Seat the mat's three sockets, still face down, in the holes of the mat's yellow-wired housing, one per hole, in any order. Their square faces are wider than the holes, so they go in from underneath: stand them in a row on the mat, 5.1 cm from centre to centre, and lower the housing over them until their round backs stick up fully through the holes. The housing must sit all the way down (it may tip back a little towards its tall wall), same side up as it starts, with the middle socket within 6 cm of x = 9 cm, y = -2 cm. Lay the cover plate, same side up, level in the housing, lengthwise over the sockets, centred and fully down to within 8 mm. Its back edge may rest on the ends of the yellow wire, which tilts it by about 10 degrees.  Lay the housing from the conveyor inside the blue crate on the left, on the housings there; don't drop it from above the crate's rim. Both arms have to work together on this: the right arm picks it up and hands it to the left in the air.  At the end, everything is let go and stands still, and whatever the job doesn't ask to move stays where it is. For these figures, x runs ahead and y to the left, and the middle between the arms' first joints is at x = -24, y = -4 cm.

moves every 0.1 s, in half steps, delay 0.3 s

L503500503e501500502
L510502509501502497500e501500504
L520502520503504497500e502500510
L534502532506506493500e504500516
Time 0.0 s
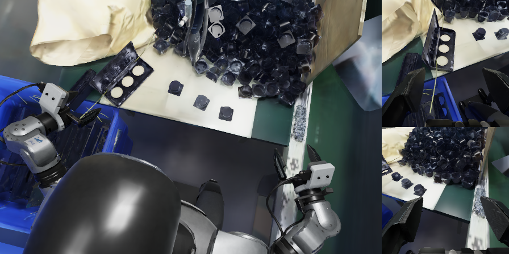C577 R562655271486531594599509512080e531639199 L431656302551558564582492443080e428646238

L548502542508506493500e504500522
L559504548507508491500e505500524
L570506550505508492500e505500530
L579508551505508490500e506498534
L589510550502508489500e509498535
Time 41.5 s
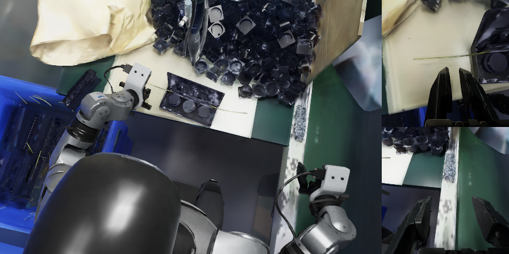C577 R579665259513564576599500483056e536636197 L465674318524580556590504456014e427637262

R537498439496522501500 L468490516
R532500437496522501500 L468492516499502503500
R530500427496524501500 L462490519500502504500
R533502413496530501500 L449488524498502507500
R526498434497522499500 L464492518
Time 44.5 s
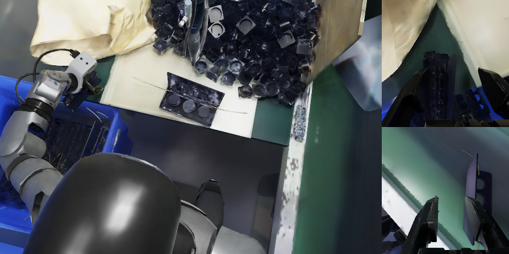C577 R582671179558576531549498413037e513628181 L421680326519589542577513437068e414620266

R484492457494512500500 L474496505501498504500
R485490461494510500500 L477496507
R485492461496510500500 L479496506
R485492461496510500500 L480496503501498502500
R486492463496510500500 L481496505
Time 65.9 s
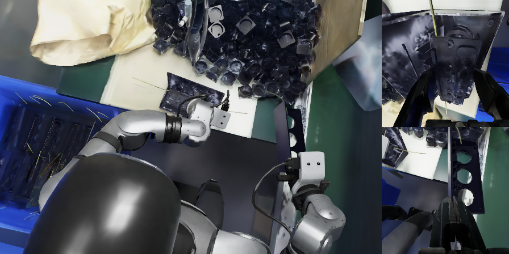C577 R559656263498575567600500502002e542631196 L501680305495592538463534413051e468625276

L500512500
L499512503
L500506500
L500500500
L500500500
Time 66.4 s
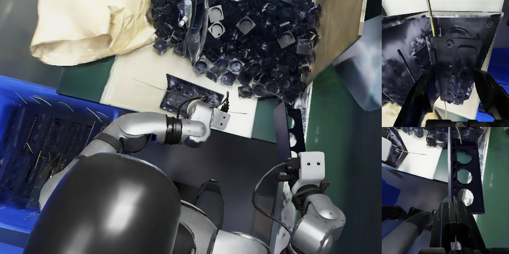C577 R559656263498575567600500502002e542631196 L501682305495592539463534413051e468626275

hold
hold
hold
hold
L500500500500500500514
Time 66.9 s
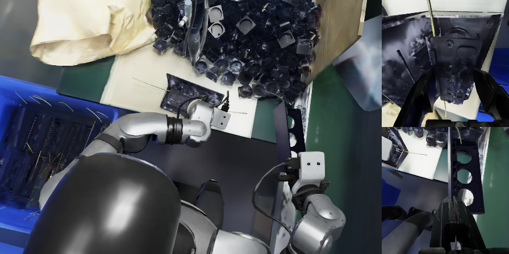C577 R559656263498575567600500502002e542631196 L501682306495592538463534413051e468626275

L500500500500500500507
hold
hold
hold
hold
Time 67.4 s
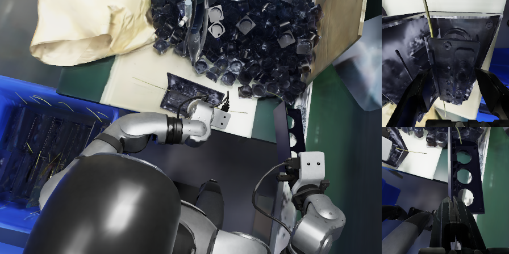C577 R559656263498575567600500502002e542631196 L501682305495592538463534413058e468626275

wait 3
L499478492
L500458483
L498444477498504488500
L488446479495506481500
R479494506502484495499 L482446481491508469500
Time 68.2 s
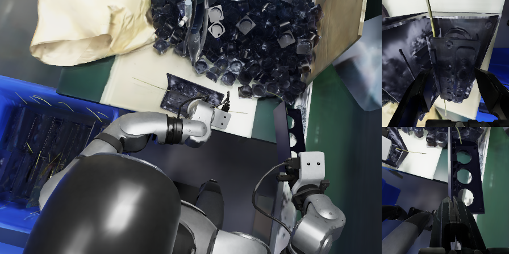C577 R559656263498575567600500502002e542631196 L502679304495592539462534414057e466624277

R459486511502470489499 L490442480490512461500
R442480516503456484499 L490440478488514457500
R438478517503454484499 L489438476487516456500
R438482517503454486499 L487434471489516455483
R438484517503454486499 L484434468489516455483
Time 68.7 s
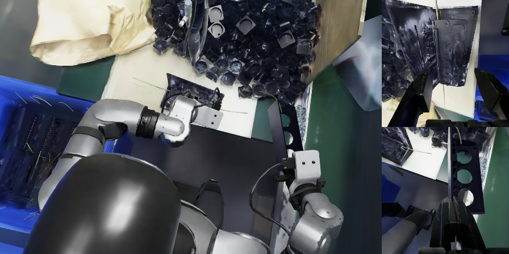C577 R554654264493574567599495515002e543630195 L496669301513594532465535413057e452621281

R440488516505452485499e526472501 L479432461489516455491
R442488517508452486499e527470503 L472430461491514454500
R443492519508454488499 L469428458493514453500
R445494519509456490499 L465426458494514455500
R463498514506470493499 L479440474498512467500
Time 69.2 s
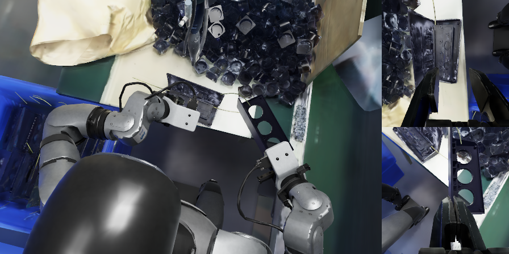C577 R542650268480575563586483548002e548625196 L489658294543588520469535412041e431623276

R467500515507472491499 L477440474501512468500
R466502517507468489499 L469442469498512467500
R471502513505474492499 L469452473499508475500
R469504514508470493499 L488460492506506483500
R464508518510466492499e517488521 L498478501506504493500
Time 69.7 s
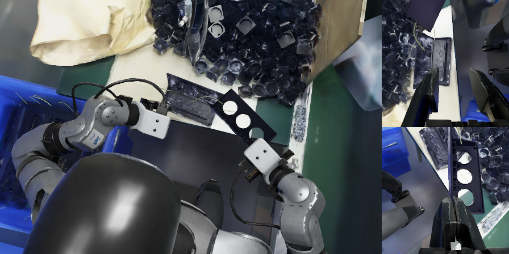C577 R532649271467573560569475568002e552621199 L481649285565576510472535411041e416625264

R457508523514460491499e520488531 L497496497
R461510521512464491499 L497500497
R466510517509472495499 L496502500
R481508512505484496499 L496502500
R484506508503486497499 L496502500
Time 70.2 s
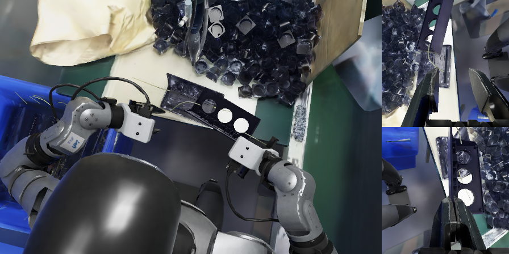C577 R524651275456571555547466581002e556619204 L480644285571570509473540413041e411625257

R488504509505486496499
R486502509507486495499
R488504509506488498499
R486504509506488498499
R487502511505488496499
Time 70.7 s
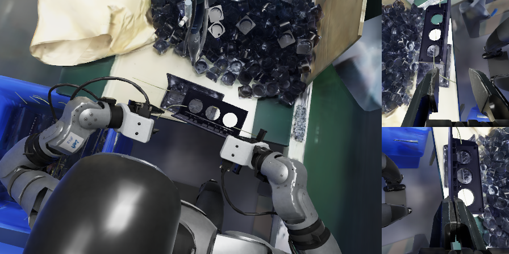C577 R520652277451571552536462585002e557620208 L480644285571570509472540412041e411625257

R486502509505488496499
R491500505504492499499
R497500503 Le496490501
R500498504 Le496490501
R500498504
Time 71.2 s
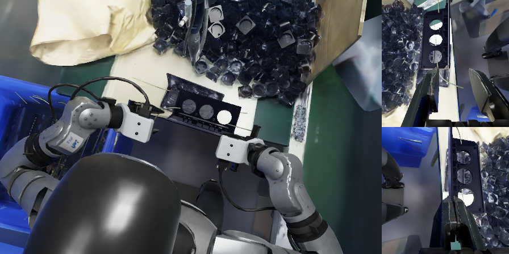C577 R517653278449571549528460587002e557620211 L480644285571570509472539412041e411625257

R500498504 L504500499
R500498504
R500498504
hold
hold
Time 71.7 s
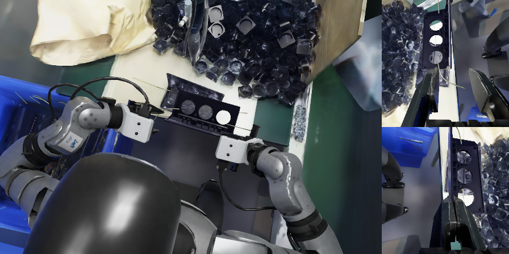C577 R517653278448570549528460587002e557621211 L480644285571570509472539412041e411624257

hold
hold
L514514503500498500483
L526524507500498500483
L524524506500500500491
L519524506
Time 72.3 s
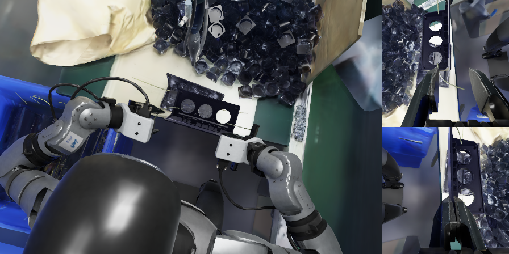C577 R517653278448570549528459587002e557621211 L481645285571570509473539412034e411624258

L519522506
L521518505
L511514502
L510512503
L511510502
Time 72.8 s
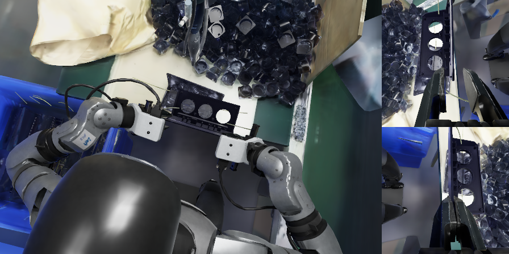C577 R517653278448570549528459587002e557621211 L486649286571570509472539412025e414627261

L512508504
L511508502
L511508502
L511510502
L507506502502500499475
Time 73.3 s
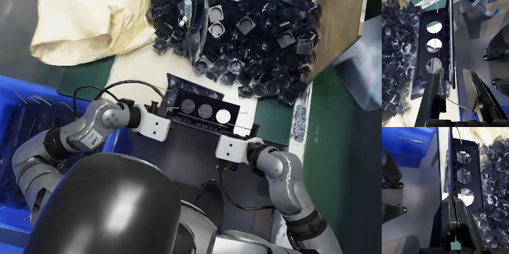C577 R517653278448570549528459587002e557621211 L488652286571570509472539412025e416628262

L505502502502500499475
L504496500502500499488
L504498499
L504496499
L504496499
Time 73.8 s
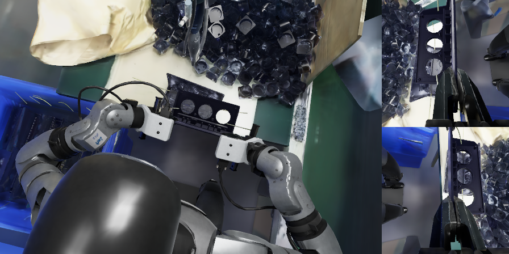C577 R517653278448570549528459587002e557621211 L489653287570570509473539412004e417629262

L504496499
L503498497
hold
hold
hold
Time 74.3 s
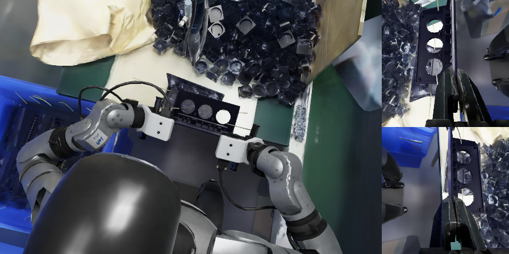C577 R517653278448570549528459587002e557621211 L489653287570571510473539412004e418629263

R500498500500500500525
R500498500500500500525
R500502496498500501517
R500502496 L497500503
R500502496 L497500503
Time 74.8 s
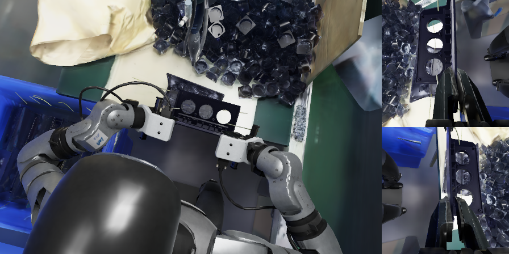C577 R517652279448569550528458586023e557621211 L489653286571570509473539412004e418629263

L497500503
L497502503
hold
hold
R520484484500498504500
